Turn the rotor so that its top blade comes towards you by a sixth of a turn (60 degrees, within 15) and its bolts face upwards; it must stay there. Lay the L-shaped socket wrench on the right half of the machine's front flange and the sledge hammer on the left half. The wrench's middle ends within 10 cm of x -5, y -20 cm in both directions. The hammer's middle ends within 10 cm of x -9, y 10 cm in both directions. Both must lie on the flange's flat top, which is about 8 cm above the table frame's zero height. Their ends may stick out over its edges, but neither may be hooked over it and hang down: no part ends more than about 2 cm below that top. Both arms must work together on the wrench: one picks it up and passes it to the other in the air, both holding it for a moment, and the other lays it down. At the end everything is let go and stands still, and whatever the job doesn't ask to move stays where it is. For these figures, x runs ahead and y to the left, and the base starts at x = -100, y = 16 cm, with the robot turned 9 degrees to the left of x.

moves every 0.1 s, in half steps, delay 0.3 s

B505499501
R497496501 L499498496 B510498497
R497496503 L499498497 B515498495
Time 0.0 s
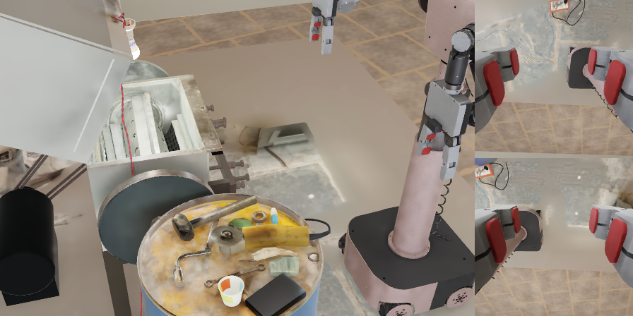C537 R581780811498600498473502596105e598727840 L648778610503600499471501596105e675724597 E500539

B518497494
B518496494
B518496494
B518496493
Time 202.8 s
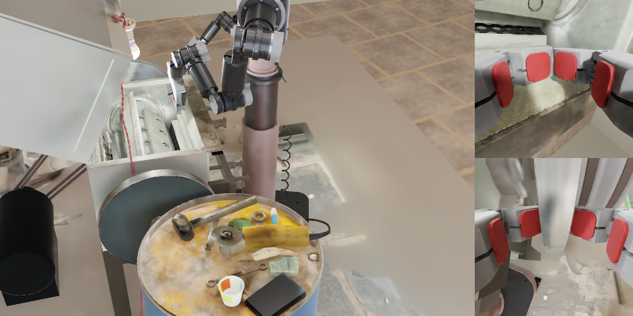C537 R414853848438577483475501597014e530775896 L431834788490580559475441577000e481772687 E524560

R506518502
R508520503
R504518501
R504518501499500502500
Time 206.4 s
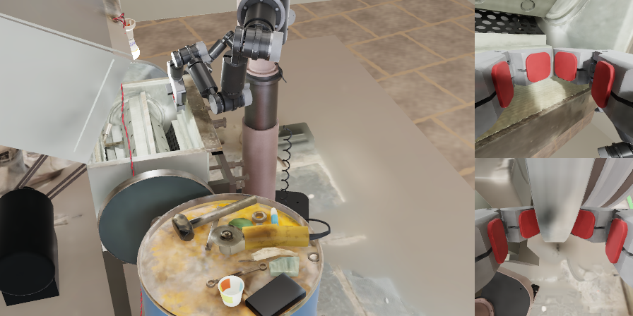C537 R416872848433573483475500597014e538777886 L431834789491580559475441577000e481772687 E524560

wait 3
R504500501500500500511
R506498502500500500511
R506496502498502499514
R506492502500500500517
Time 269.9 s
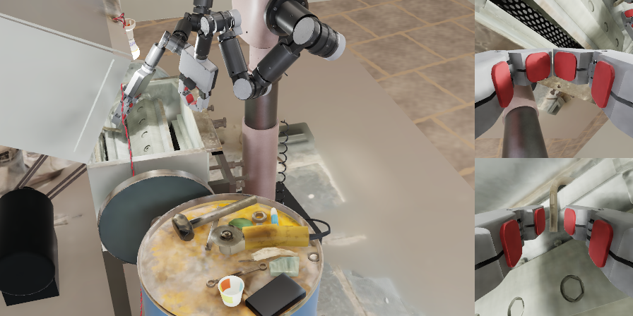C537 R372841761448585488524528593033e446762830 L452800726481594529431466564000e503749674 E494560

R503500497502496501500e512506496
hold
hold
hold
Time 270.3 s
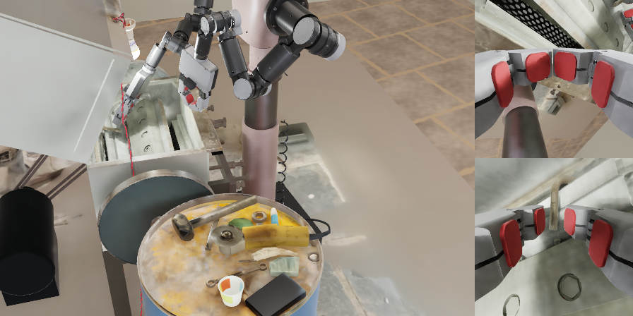C537 R372842761448585487520526594033e447763830 L452800726481594529431466564000e504749674 E494560

hold
R500502500
R498504499
hold
R498502499
R498504499
R498504499
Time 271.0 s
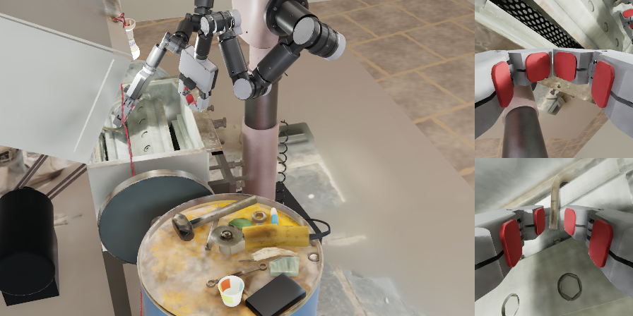C537 R373842761448585487519526595033e447763830 L452800726481594529431466564000e503749674 E494560

R498506499
R499504497501500498500
R499504497
hold
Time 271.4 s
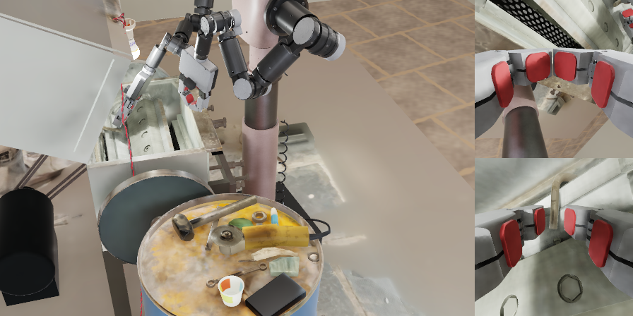C537 R372843760448585487519526595033e447763830 L452800726481594529431466564000e504749674 E494560

R500504500
R498504499
R498504499
R498504499
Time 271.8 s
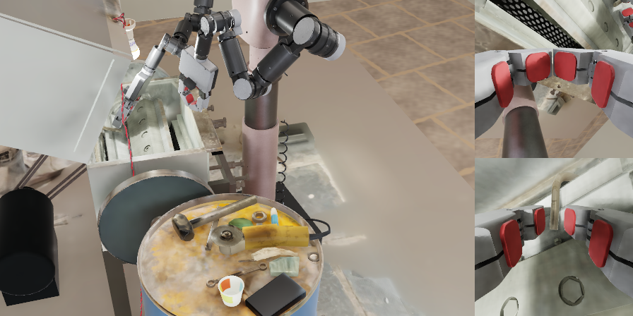C537 R372844760449585488519525595033e447762829 L452800726481594529431466564000e503749674 E494560

R498504499
R498504499501500498500
R498504499
R496504499
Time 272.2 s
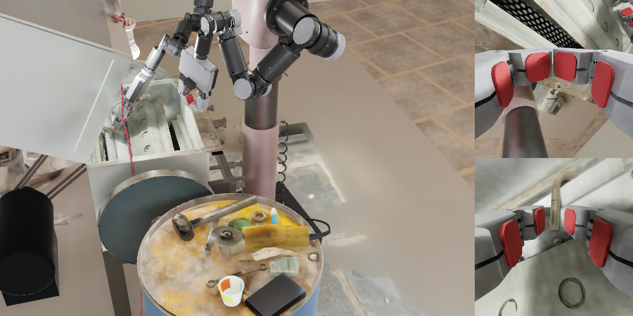C537 R372845760449585488519525595033e447762829 L452800726481594529431466564000e503749674 E494560

R498504499
R498504499
R499504497
R498504499
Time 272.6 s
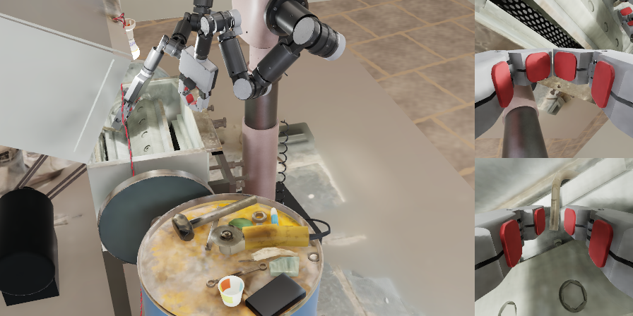C537 R371845760450585488519525595033e446761828 L452800726481594529431466564000e503749674 E494560

R498504499
R498504499499502497500
R498504499
hold
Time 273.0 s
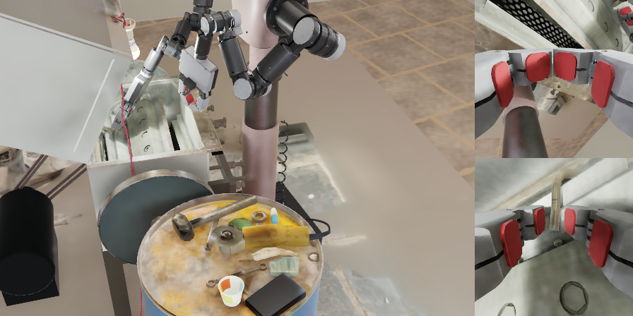C537 R371846759450585488519525595033e446761828 L452800726481594529431466564000e503749674 E494560

R498504499
R496504499
R498504499
R498504499
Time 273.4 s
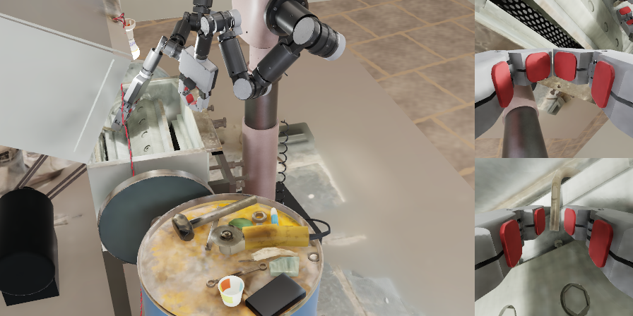C537 R371847759450586488520525595033e446760828 L452800726481594529431466564000e503749674 E494560

R498504499
R498504499
R498504499
R498504499
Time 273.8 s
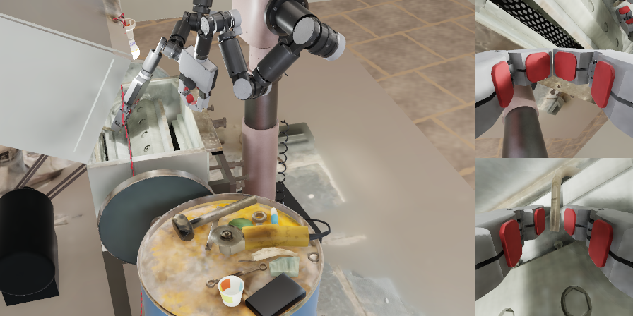C537 R370848759450586488520525595033e445760827 L452800726481594529431466564000e503749674 E494560

R498504499
hold
R498502499
R496504499
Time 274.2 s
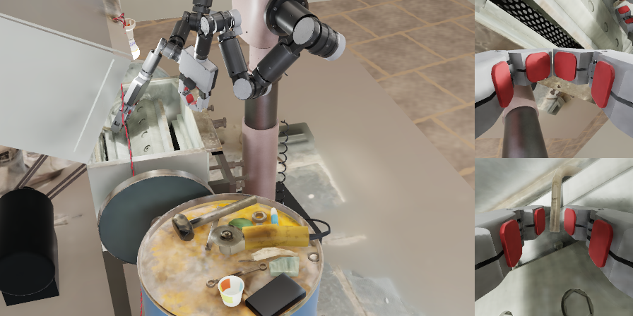C537 R370849759450586488520525595033e445760827 L452800726481594529431466564000e503749674 E494560

R496504499
R497504501
R497504501
hold
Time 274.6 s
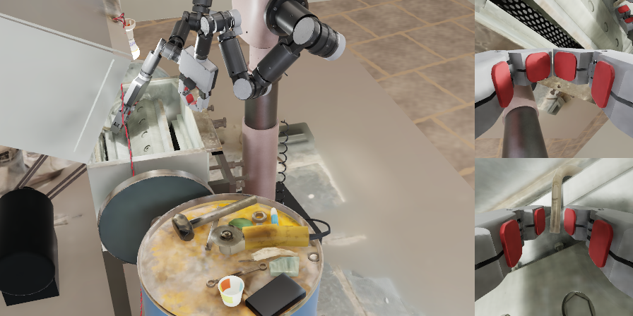C537 R369850759450586488520525595033e445760827 L452800726481594529431466564000e503749674 E494560

R498504499
R498504499
R498504499
R496504499
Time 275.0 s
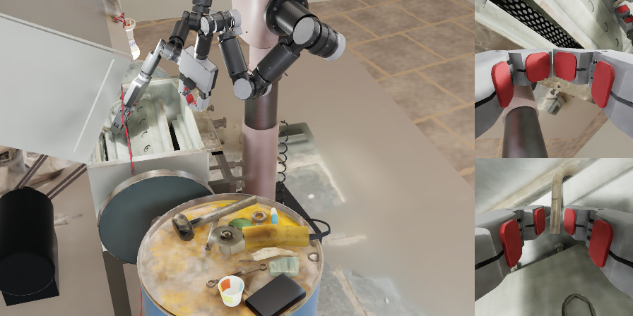C537 R369850759450586488520525595033e445759827 L452800726481594529431466564000e503749674 E494560

R496504499
R498504499
R498504499
R498504499
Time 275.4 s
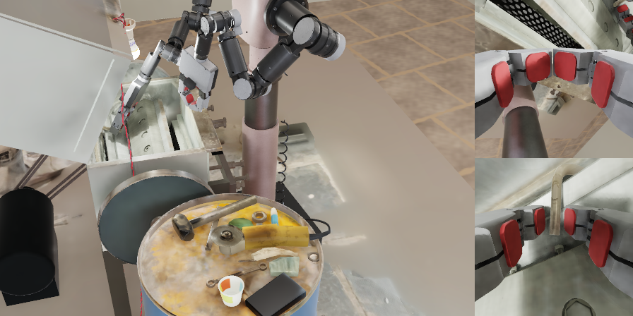C537 R368851759450586488520525595033e445759826 L452800726481594529431466564000e503749674 E494560

R500500500
R500500500
hold
hold
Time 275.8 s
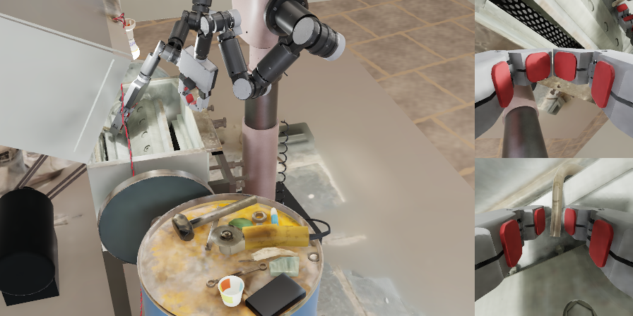C537 R368852758450586488520525595033e445758826 L451800726481594529431466565000e503749674 E494560

hold
R500500500498504499495
R501502503496508499495
R501502503496504499492
R499502502498502499492
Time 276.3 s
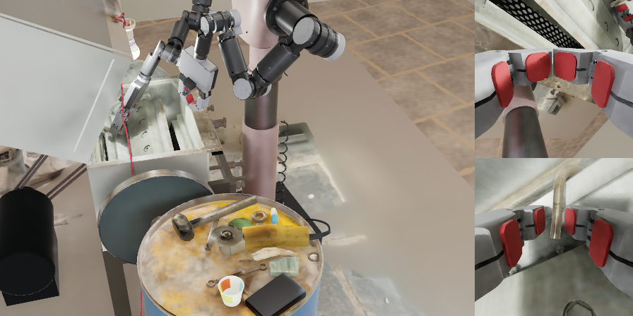C537 R368852758450586488520525595033e445758826 L452800726481594529431466564000e503749674 E494560

R498502499500502500496
R498502499500500500493
R498502499500500500506
hold
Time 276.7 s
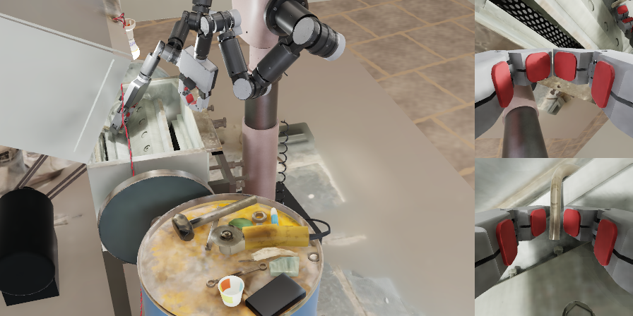C537 R368852759450586488523527593019e445759827 L452800726481594529431466564000e503749674 E494560

hold
hold
hold
hold
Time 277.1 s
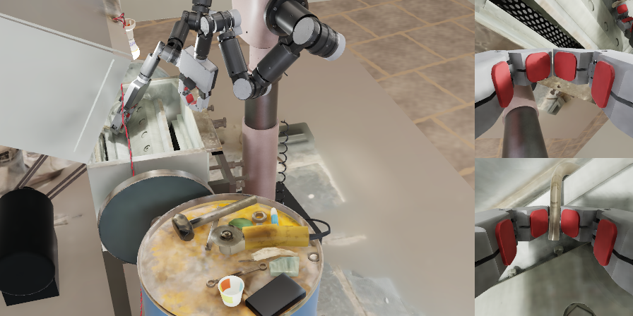C537 R368853759451586488523527594011e445759826 L452800726481594529431466564000e503749674 E494560

R503500499
R503498499
R505498497
R505500497
hold
R504500499
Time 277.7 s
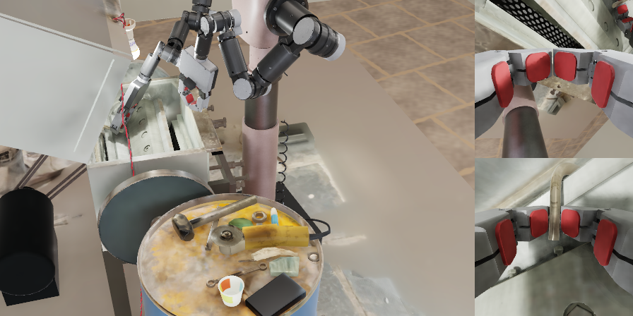C537 R368852759450586488524527593012e445759826 L452800726481594529431466564000e503749674 E494560

R504498499
R505498497
R505500497
R504500499
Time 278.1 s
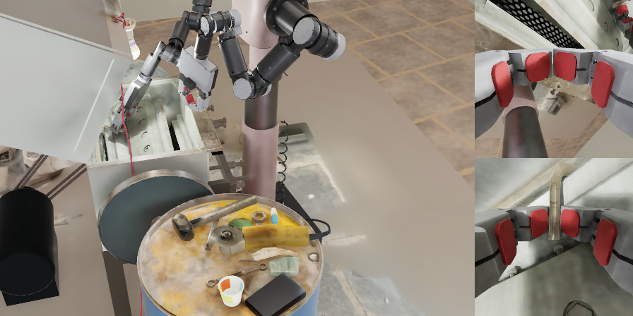C537 R368852759450586488524527593011e445759826 L452800726481594529431466564000e503749674 E494560

hold
hold
hold
hold
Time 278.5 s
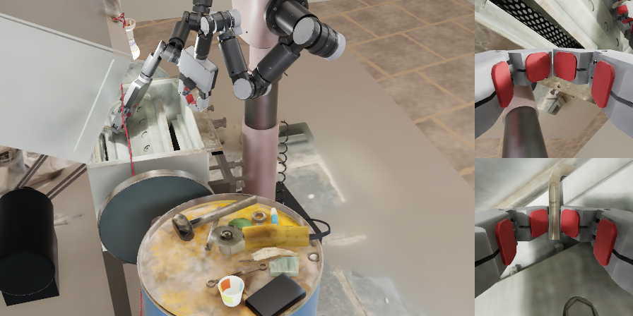C537 R369852759450586488524527593012e445759826 L452800726481594529431466564000e503749674 E494560

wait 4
R500500500
R498500499499502497500
R498500499497502497500
R496498499495502496500
R496498501497504495500
R496498501497504495500
hold
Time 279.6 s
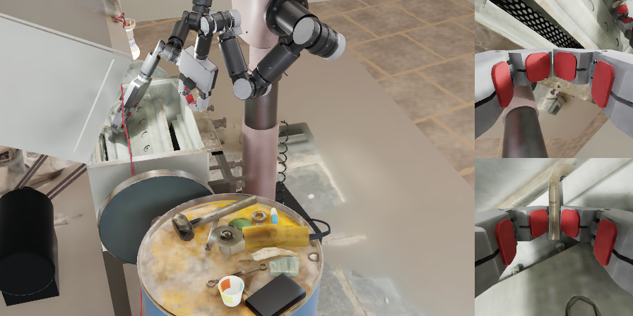C537 R369852759452587487525528593012e445759826 L452800726481594529431466564000e503749674 E494560

R497498501499502497500
R497496501497502497500e485494508
R496496499497502497500e482494511
R494498500497502497500
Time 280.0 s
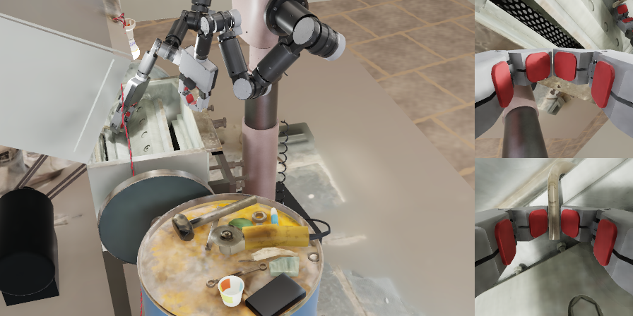C537 R369852759455588486528529592011e444758827 L452800726481594529431466564000e503749674 E494560

R496496501
R496496501499502497500
R496496499497504497500
R500500500500500500500
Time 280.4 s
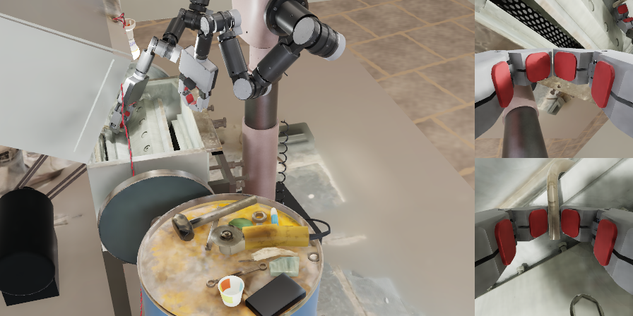C537 R369852759457589485531530590011e441757828 L452800726481594529431466564000e503749674 E494560

R500500500500500500500
hold
hold
hold
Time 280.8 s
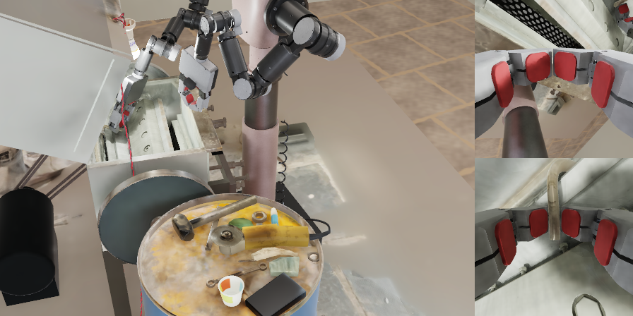C537 R368851759458589485532531590011e440757828 L452800726481594529431466564000e503749674 E494560

hold
R500498500
R500496500
R499496497
R499496497
R500496500499502502500
R500494500
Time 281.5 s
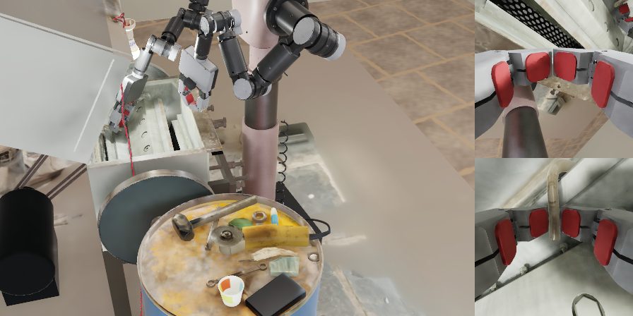C537 R368851759458590485533531589011e440757828 L452800726481594529431466564000e503749674 E494560

hold
R499498497
R499496497
R501494498
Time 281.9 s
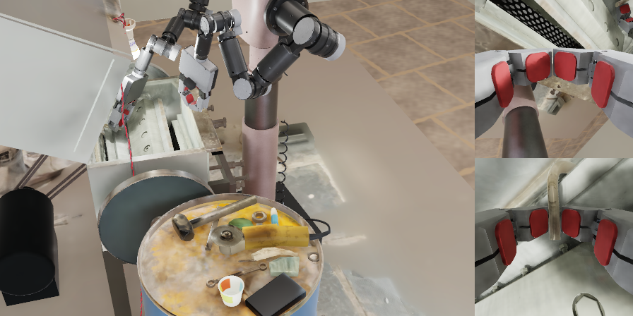C537 R368850759457589485534531589011e441757828 L452800726481594529431466564000e503749674 E494560

R501494498498502499500
R499496497
R500500500
R500500500
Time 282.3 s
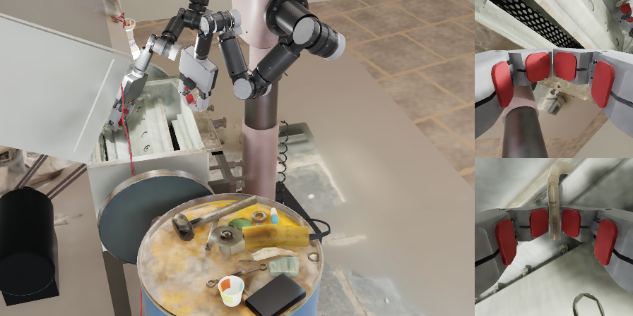C537 R368849759457589485534531589012e440757828 L452800726481594529431466564000e503749674 E494560

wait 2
R501498498
R499496497498500499500
R499496497
R501496498496500499500
R499496497
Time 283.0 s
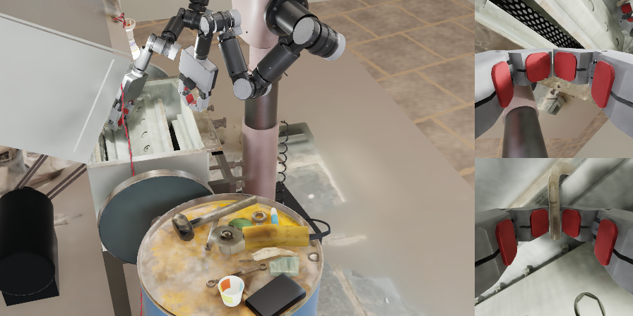C537 R367849759457589485535532588012e440757828 L452800726481594529431466564000e503749674 E494560

R498498499
R501496498498500499500
R501496498e491502514
R498496499498500499500e489500513
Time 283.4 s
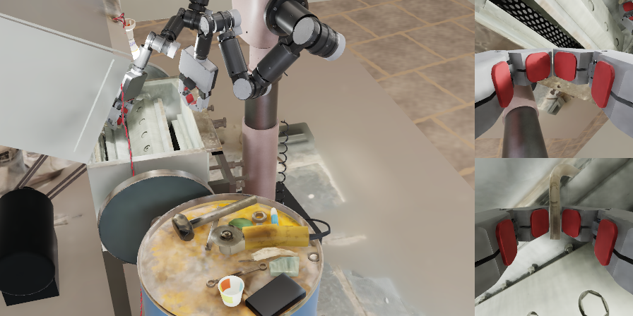C537 R367847758457589483534534588011e440757829 L452800726481594529431466564000e503749674 E494560

R496494499496500501500
R499494497
hold
R499496497498500499500
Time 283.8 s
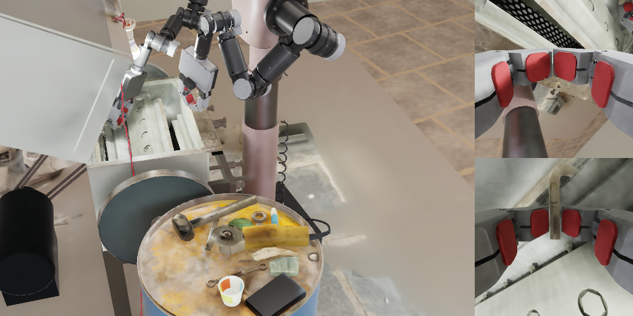C537 R367847758458589481535535587012e439757831 L452800726481594529431466564000e503749674 E494560

R499494497
R499496497496500499500
R499496497
R498496499
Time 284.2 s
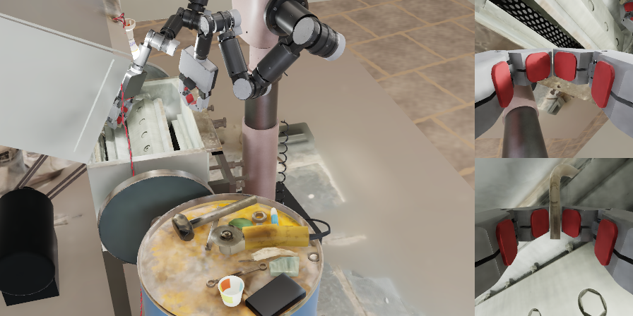C537 R367846758458589480535536586012e439758832 L452800726481594529431466564000e503749674 E494560

R499494497498500499500
R499494496496500499500
R500500500500500500500
R500500500
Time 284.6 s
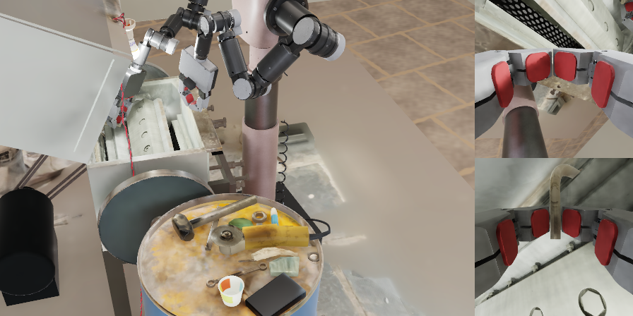C537 R366845758459589479536537586012e439758833 L451800726481594529431466565000e503749674 E494560

R501498496
hold
hold
hold
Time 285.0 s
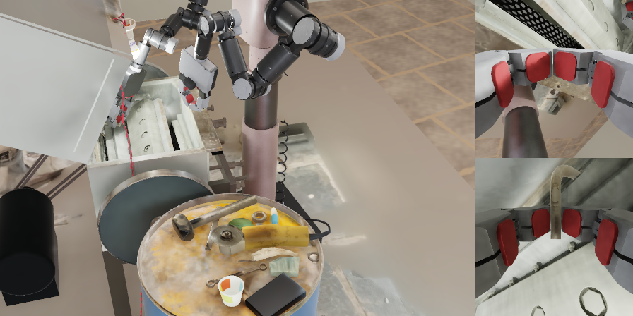C537 R366845758459589478536538586012e438758833 L451800726481594529431466565000e503749674 E494560

hold
R498500499499500497500
R496500499
R495498496501500498500
R500500500500500500500
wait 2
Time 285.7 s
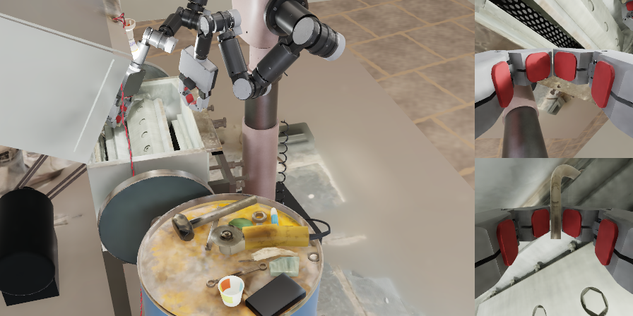C537 R366845758460589478536538585012e438758833 L451800726481594529431466565000e503749674 E494560

hold
hold
R498502499501500496500
R496500499
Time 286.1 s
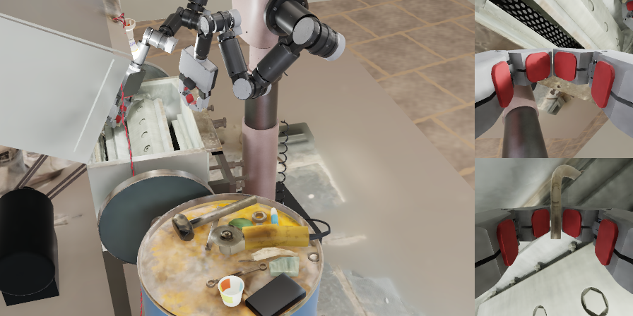C537 R366845758459589478536538585012e438758833 L451800726481594529431466565000e503749674 E494560

R495498496
R496502499501500496500
R496500499
R496498499
hold
